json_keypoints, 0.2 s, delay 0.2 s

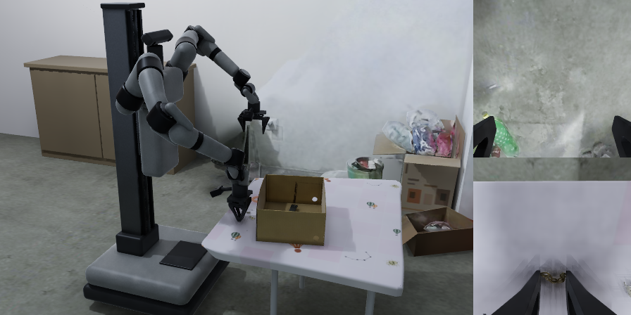R 377 -139 13, 1 0 -100, 0 100 0, 19. L 247 410 172, 0 0 -100, -100 -2 0, 89. Camera 917 -1654 830, -32 88 -34, 94 34 0
{"right": {"points": [376.4, -140.0, 133.0, 377.4, -159.2, 12.9, 377.3, -119.7, 13.1]}, "left": {"points": [246.2, 409.5, 291.8, 191.9, 408.4, 171.7, 301.2, 411.1, 172.0]}}

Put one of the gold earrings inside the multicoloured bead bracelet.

{"right": {"points": [366.5, -108.9, 159.3, 373.1, -117.2, 39.4, 372.5, -97.2, 39.6]}, "left": {"points": [246.1, 409.5, 291.8, 191.9, 408.3, 171.6, 301.0, 411.0, 171.9]}}
